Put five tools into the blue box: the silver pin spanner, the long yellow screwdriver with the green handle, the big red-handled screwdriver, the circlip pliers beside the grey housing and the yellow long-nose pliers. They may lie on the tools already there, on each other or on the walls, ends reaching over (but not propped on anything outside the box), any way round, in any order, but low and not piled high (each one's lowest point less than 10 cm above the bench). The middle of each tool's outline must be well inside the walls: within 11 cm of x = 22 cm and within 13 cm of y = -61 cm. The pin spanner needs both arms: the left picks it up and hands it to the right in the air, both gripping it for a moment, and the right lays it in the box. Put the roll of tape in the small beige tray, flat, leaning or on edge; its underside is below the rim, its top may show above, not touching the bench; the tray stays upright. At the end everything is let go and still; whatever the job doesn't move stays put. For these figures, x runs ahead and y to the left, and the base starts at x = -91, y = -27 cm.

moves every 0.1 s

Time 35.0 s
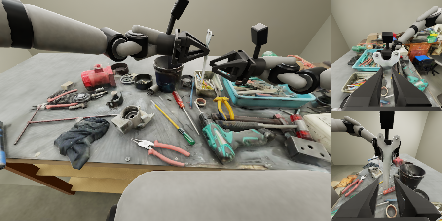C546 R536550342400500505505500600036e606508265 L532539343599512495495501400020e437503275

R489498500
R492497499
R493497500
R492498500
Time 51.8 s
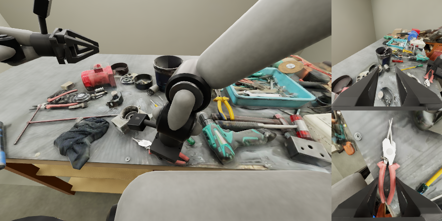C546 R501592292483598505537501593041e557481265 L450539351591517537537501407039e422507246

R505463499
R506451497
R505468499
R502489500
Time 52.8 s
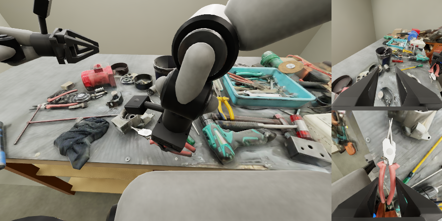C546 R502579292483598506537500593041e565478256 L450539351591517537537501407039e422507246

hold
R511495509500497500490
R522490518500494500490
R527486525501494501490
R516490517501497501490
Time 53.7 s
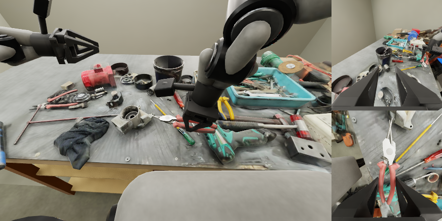C546 R519574304482598503522501598041e580482255 L450539351591517537537501407039e422507246

R516492518501499501490e517507503
R522493522501497500490
R529493527501497500490
R518494519
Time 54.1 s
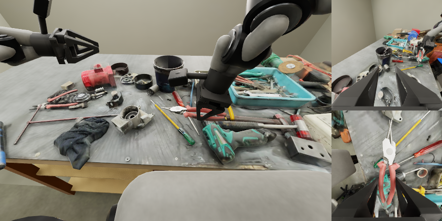C546 R527572312483598503517500599041e586485255 L450539351591517537537501407039e422507246

R519497517
R523497521500499501490
R531497529
R519497519
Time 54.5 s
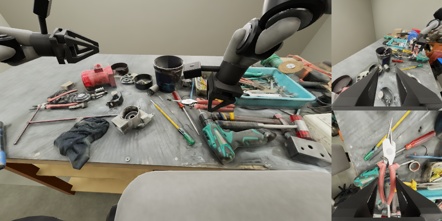C546 R536571319483598503516500599041e590487254 L450539351591517537537501407039e422507246

R518498516500499501490
R523498521e511507503
R532497529502501500490e512508504
R520498518
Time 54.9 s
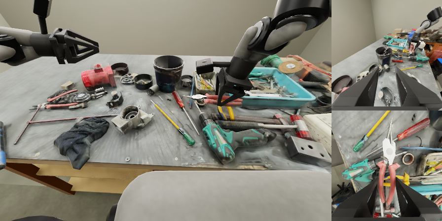C546 R544572326482598502515501599041e593489255 L450539351591517537537501407039e422507246

R517497517500499500490
R523498521
R532498528501500500490
R519499516
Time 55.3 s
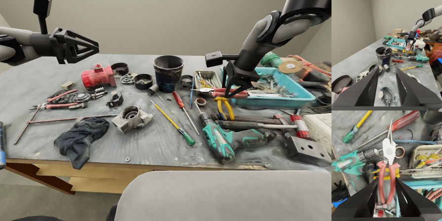C546 R552571334482598502512500599041e594491257 L450539351591517537537501407039e422507246

R520499516
R524499520501499500490
R532498528
R520499516
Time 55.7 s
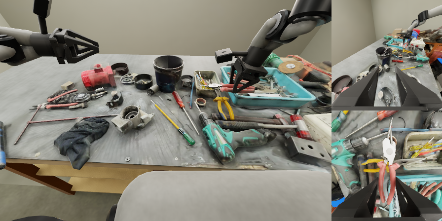C546 R562572342482598502512500599041e595493259 L450539351591517537537501407039e422507246

R519499516500499500490
R522497521
R531496528501500500490
R518499516e506507508
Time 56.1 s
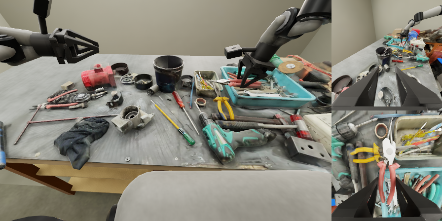C546 R571571349482598501510500599041e597495263 L450539351591517537537501407039e422507246

R517499516501499500490e506508509
R522499520
R531498526501499500490
R520499516
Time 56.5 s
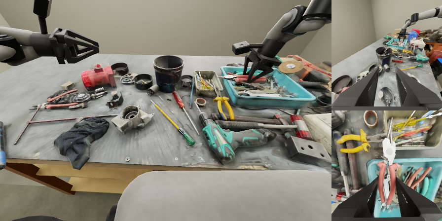C546 R581571356482598502508500600041e598499268 L450539351591517537537501407039e422507246

R516499515
R519498521500498500490
R529496528501499499490
R519500515
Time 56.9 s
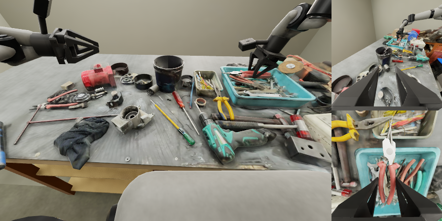C546 R589571364483598501507500600041e597502274 L450539351591517537537501407039e422507246

R518501515
R519499520500498501490
R528497526501499500490
R518501515
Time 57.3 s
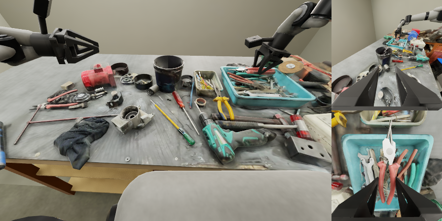C546 R598571371482598501505500600041e595507281 L450539351591517537537501407039e422507246

R517505514500499500490
R518507520500497500490
R524508522
R516509513
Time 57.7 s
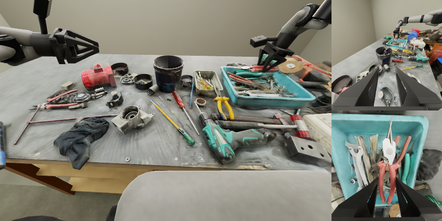C546 R607573378483599501504500600041e591513290 L450539351591517537537501407039e422507246

R507513509499499500490
R504514508
R505513507500498501490
R506512505
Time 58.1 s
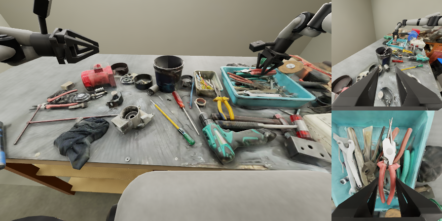C546 R609578381482598500501500600041e588518296 L450539351591517537537501407039e422507246

R505511503
R502509503
R503506503
R502504503
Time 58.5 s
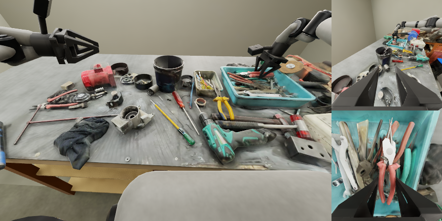C546 R609582383482598499500501600041e589522298 L450539351591517537537501407039e422507246

R504505502
R507505502
R504502501
hold
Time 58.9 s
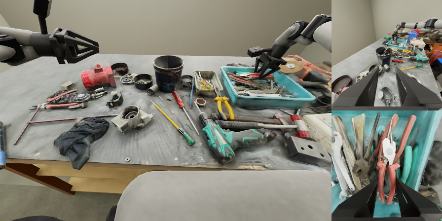C546 R611584383482598499500501600041e591524298 L450539351591517537537501407039e422507246

R501497500
R501496501
R501496501
R501497501
R501497501
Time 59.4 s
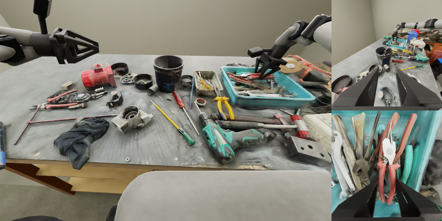C546 R611584383482598499501501600041e591524298 L450539351591517537537501407039e422507246

R500497501
hold
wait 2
R500502499
R500505500
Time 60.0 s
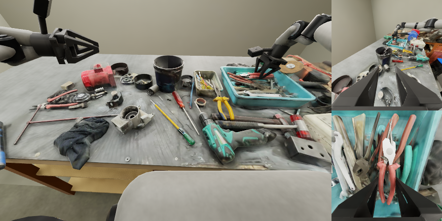C546 R611584383482598499501501600041e591524298 L450539351591517537537501407039e422507246

R500507500
R500508501
R500508501
R500509501
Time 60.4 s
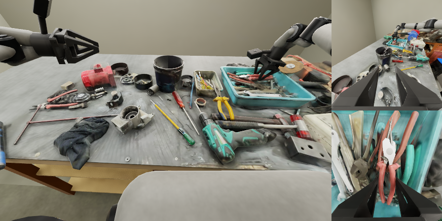C546 R611586383482598499501501600041e591525298 L450539351591517537537501407039e422507246

R499509501
R499509500
R500506501501499500520
R500500500500500500520
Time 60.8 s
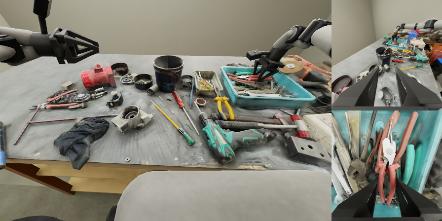C546 R611587384482598500501500600049e591525298 L450539351591517537537501407039e422507246

R500500500500500500518
hold
hold
hold
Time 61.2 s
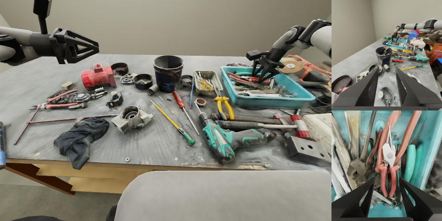C546 R611587384482598500501500600060e591525298 L450539351591517537537501407039e422507246

hold
R498480498500496500500
R496458496500492499500
R491455493501485498500
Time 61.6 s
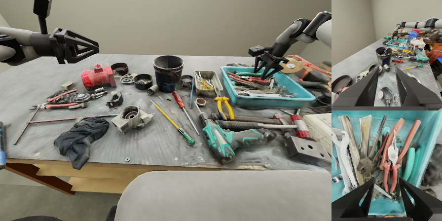C546 R610579382483599498492501600060e592523297 L450539351591517537537501407039e422507246

R486464490502481498500
R482483482501481498500
R481492478500481498500
R481490479502482498500e508482480
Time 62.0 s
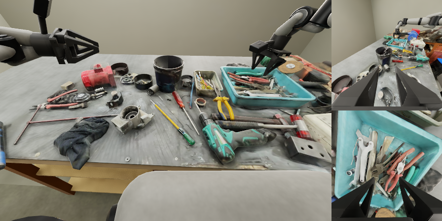C546 R602574374488599493465502593060e595516290 L450539351591517537537501407039e422507246

R479489479503482498500e507481480
R476490479503481499500
R474493479502480499500
R476496477502481499505
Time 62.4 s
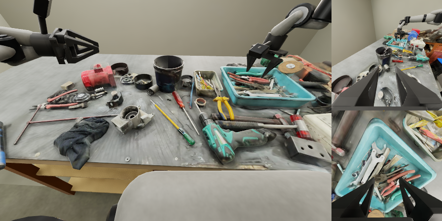C546 R591571365492599493440501580061e598510282 L450539351591517537537501407039e422507246

R475497476502481499505
R476496476502481499500
R476496477502481499500
R477498477502481498500
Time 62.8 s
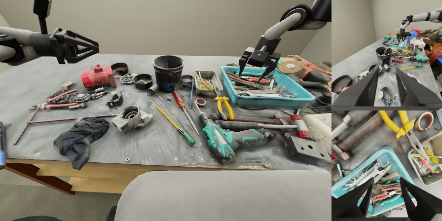C546 R581571355495600493420500560064e600506276 L450539351591517537537501407039e422507246

R476498477503481499500
R475498477503481499500
R476499476502481499500e498489489
R476500477502481499500
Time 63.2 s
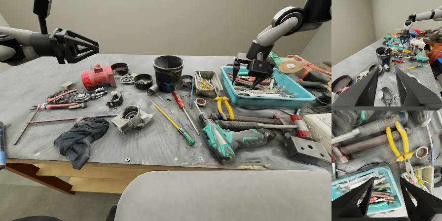C546 R571572345498600495407500536064e600503272 L450539351591517537537501407039e422507246

R475500477503480499500
R475501479503482500500
R482502482502485499500
R488503485501488499500
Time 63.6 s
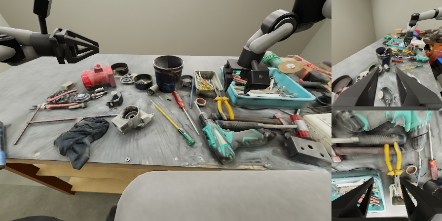C546 R561572337500600499401501512064e600501269 L450539351591517537537501407039e422507246

R493501491500493500500
R494501493500495500505
R493502493501494500504
R492502492501493500500
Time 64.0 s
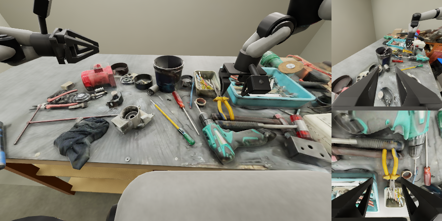C546 R558574334501600499400501503068e601501268 L450539351591517537537501407039e422507246

R494501493500495500500
R495500495500496500500
R495500495501496500500
R494501495501495500500
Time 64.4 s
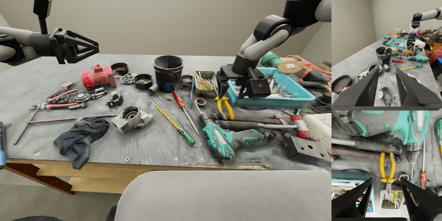C546 R556574332501600500400501498068e601501268 L450539351591517537537501407039e422507246

R494500495501495501500
R497500497
hold
hold
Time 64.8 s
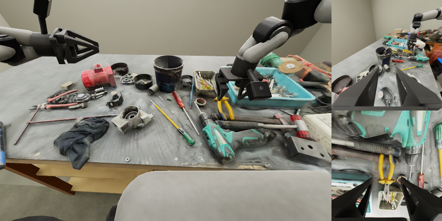C546 R555575331501600500400501495068e601501268 L450539351591517537537501407039e422507246

hold
hold
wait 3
R501510503499501499500
R501522505
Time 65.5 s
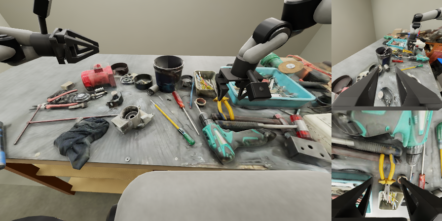C546 R556577331501600501400501495068e601502268 L450539351591517537537501407039e422507246

R501529503
R499529501
R498521499
R498516498
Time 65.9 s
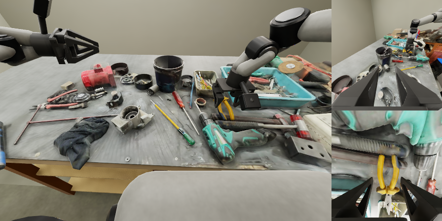C546 R556586333501600501400501495068e602505272 L450539351591517537537501407039e422507246

R499509498
R499504498
R498502499500500500460
R498502499500501500460
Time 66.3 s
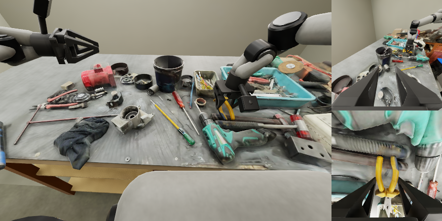C546 R556587333501600501400501495052e602506272 L450539351591517537537501407039e422507246

R499501499499501500460
R500501499499500500460
R500502499499500500460
R500501499499500500460
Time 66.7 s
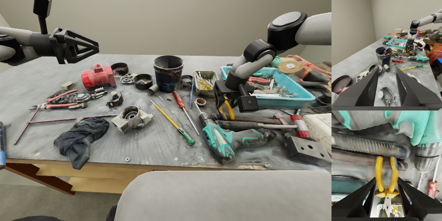C546 R556587333501600501400501495051e602505272 L450539351591517537537501407039e422507246

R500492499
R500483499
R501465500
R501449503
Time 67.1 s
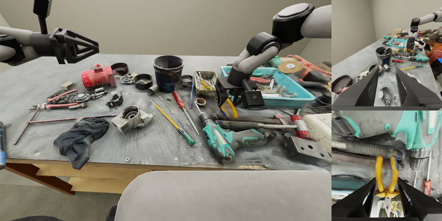C546 R556583330500600497400500495051e602504271 L450539351591517537537501407039e422507246

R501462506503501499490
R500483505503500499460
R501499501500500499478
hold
